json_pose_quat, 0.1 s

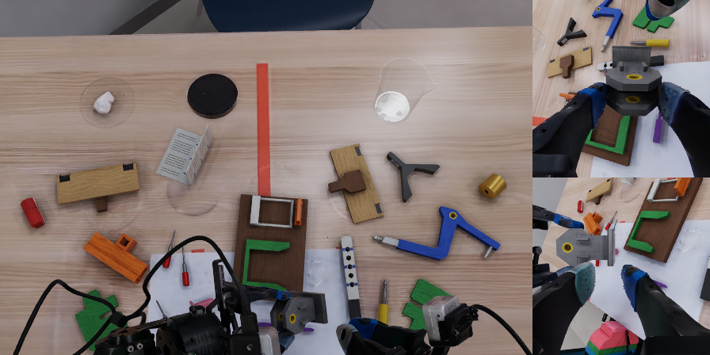R 171 -96 151, 61 69 -39, 32 -66 -68, 21. L 187 -24 147, 27 -83 -49, -93 -9 -35, 40. Camera 125 2 814, 33 -1 -94, -3 -100 0
{"right": {"position": [0.171, -0.096, 0.151], "rotation": [0.411, -0.834, -0.008, -0.368], "gripper": 0.021}, "left": {"position": [0.187, -0.024, 0.147], "rotation": [0.206, 0.577, -0.642, 0.461], "gripper": 0.040}}

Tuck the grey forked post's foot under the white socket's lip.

{"right": {"position": [0.171, -0.095, 0.151]}, "left": {"position": [0.188, -0.024, 0.147], "gripper": 0.029}}
